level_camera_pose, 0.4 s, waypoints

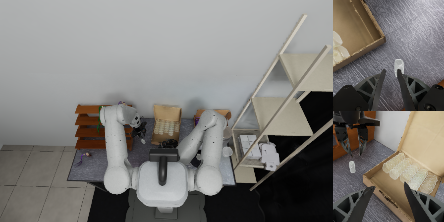R -42 1142 485, -33 59 74, 83 -20 52, 51. L -196 1232 565, 21 97 -14, -61 2 -80, 24. Camera 1308, -1 84 54, 100 2 0
R490786371467559574583480552051 L451808391521597486439502420024

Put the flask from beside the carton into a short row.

R490785371467559574583480552052 L446808389520597484437500423023
